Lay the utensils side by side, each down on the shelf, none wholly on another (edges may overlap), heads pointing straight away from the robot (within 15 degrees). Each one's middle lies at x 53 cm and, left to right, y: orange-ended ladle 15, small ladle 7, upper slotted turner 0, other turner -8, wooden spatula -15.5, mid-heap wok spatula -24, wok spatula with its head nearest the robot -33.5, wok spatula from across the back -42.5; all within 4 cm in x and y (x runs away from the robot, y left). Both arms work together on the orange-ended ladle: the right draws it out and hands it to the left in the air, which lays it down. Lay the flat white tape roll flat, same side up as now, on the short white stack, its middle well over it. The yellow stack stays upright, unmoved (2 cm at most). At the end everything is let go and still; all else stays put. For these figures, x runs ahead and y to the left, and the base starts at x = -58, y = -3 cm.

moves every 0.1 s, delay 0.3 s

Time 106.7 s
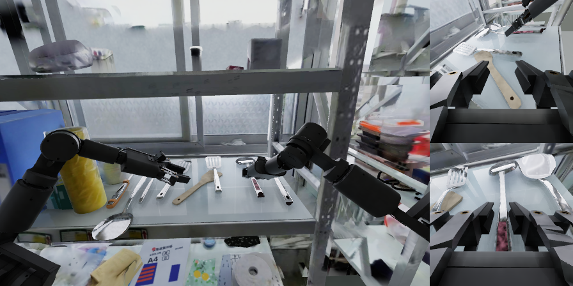C519 R537598421490558581599516501025e604571320 L475582398573552544545512411044e388591320 E500521

R500500500500500500507
hold
hold
hold
R500489498501498501500
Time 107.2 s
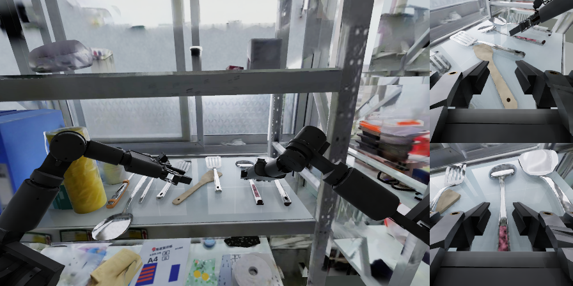C519 R537599421490558581599516501037e604573320 L475585399572553544551500414044e390591321 E500521

R500478496503497503500
R494469494504497505500
R488464493505496505500
R468473492504497503500
R452486492502499502500
R441494491
R441497492
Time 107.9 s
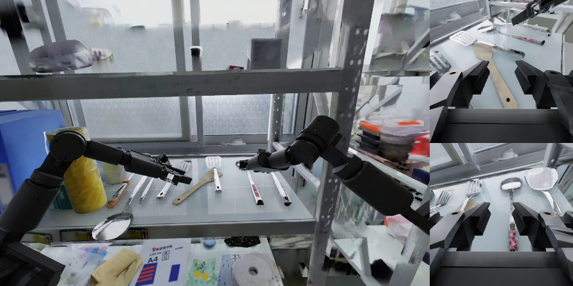C519 R533586419483552583597522507037e605570320 L476585399572553543551500414044e391591321 E500521

R454498493
R469498495e471498494
R486499498
R495499498
hold
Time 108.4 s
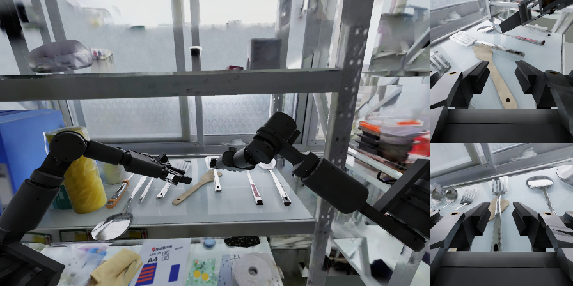C519 R507583415481551584597523509037e585566319 L475585399572553544552500414044e391591320 E500521

hold
hold
R499509502498499499500
R497518503495498499500
R495524503493498500500
R494527504493499500500
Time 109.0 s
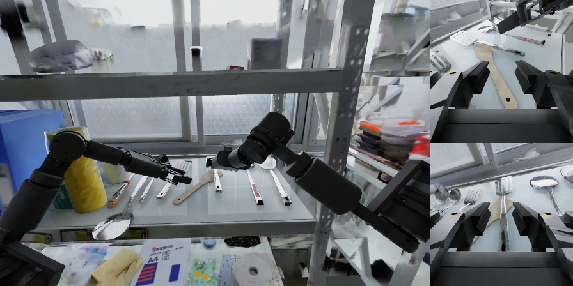C519 R504583415481551584597523509037e581566318 L475585399572553544551500414044e391591321 E500521

R495524504495499499500
R496518503497499499500
R498514503
R498512503
R499507502500500500463
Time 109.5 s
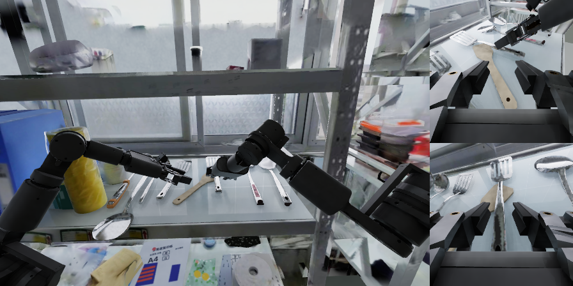C519 R503595417480560578597522508037e579568318 L476585399572553544551500414044e391591321 E500521

R500502501500500500462 Le505502500
R500500500500500500474 Le505502500
R500500500500500500479
R500500500500500500479
R500500500500500500479
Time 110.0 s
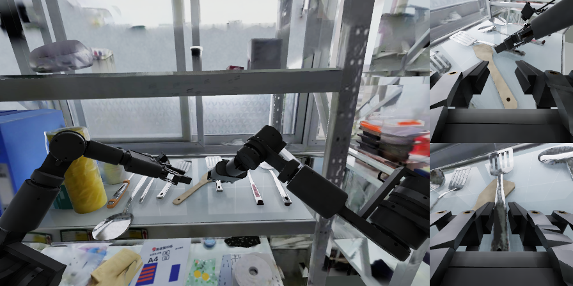C519 R502599418479560577597522509022e578569317 L475585399572553544551500414044e391591321 E500521

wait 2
R500491500502500501490
R500482500504500501490
R505478499504501500490 L501503503499496501500
R511476499505502500490 L503506505498492502500
R524484498504504500490 L505510509497486504500
R536493496503506500490 L506514513496481505500
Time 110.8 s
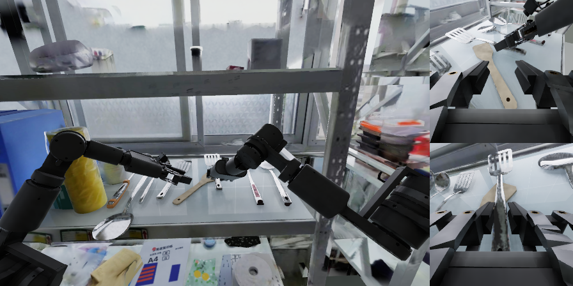C519 R502596418479558578597523510021e578569318 L476585399572553544551500414044e392592321 E500521

R542497496502507500490 L507514514496481505500
R543498496502507499490 L507514514496481505500
R533498497501506499490 L505511510498486504500e526497502
R524499498501504500490 L504506507499491503500
R511500499 L501503504499495501500
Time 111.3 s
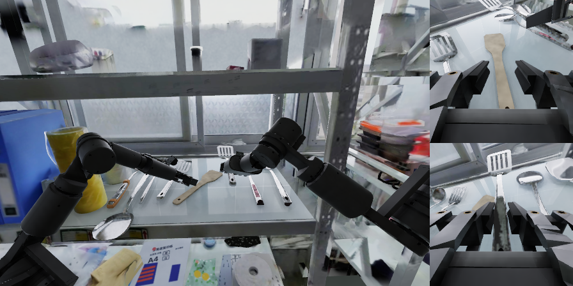C519 R517588416486553584597522502021e589570320 L478592405552562559576498435044e401592322 E500521

R504500500
hold
hold
hold
hold
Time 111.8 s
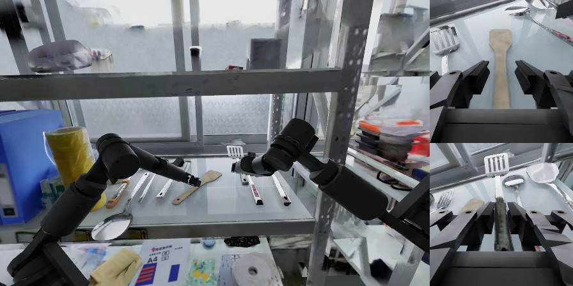C519 R526588415491552585598522497020e595571320 L479594408543565563583500444044e408591322 E500521

L502506504
L504513508
L504516509500499500500
L504515509
L502509505
L501503501
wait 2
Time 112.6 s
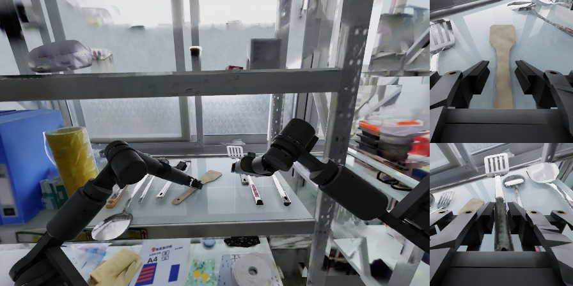C519 R526588415491552585598522497020e595571320 L481600411542565564584500445044e409593321 E500521

L500501500
L500503500
L500504500
L500504500
L500504500
L500500500
L500500500
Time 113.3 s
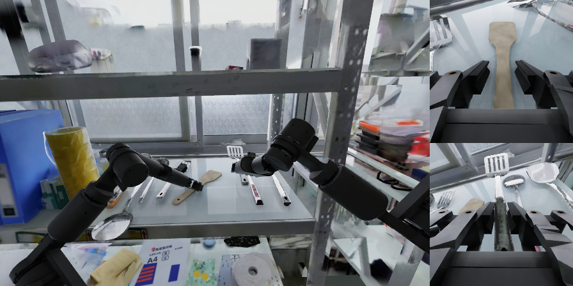C519 R526588415491552585598522497020e595571320 L481601412542565563584500445044e409594321 E500521

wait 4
L500499500
L500499500500500500460
L500500500500500500460
L500500500500500500469
L500500500500500500476
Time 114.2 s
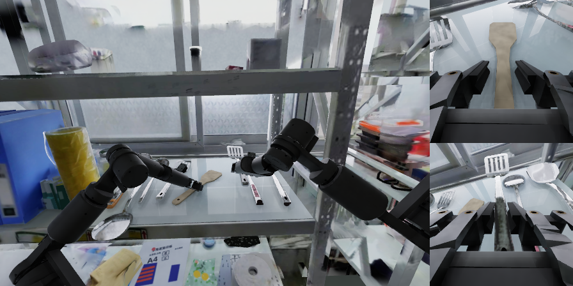C519 R526588415491552585598522497020e595571320 L481601412542564564584500445038e409595321 E500521

L500500500500500500476
L500500500500500500476
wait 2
L500493500
L500485500
L500483500
L500483500
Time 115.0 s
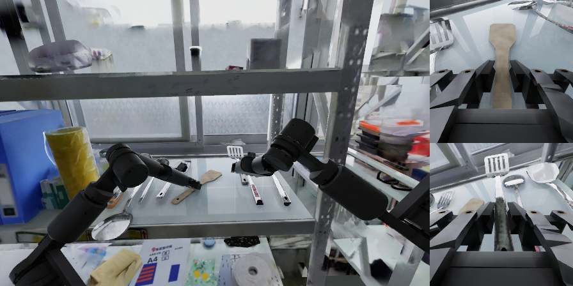C519 R526588415491552585598522497020e595571320 L481601412542564564584500445025e409595321 E500521

L500490500
L500496500
hold
hold
hold
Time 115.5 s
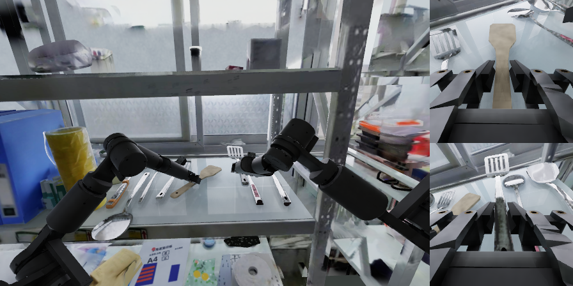C519 R526588415491552585598522497020e595571320 L481595412542564564584500445025e410589323 E500521

L505499505500495498490
L509499509499490496490
L515499515498483493490
L519500521497477491490
L521499521498477491490e532481500
L521499519498479492490e529475500
L514503514499485495490
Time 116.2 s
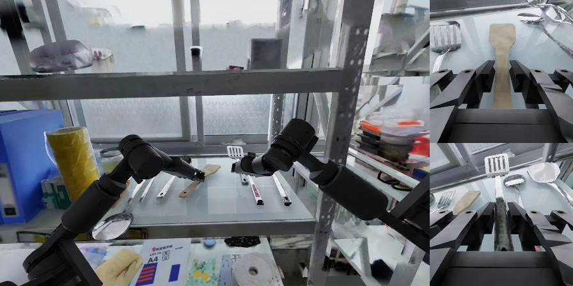C519 R526588415491552585598522497020e595571320 L485595417533564569593491464025e418588322 E500521

L510505509500491497490
L504509504500496498490
L501512501e491500503
L501507500500500500517e490497504
L499502501500500501517
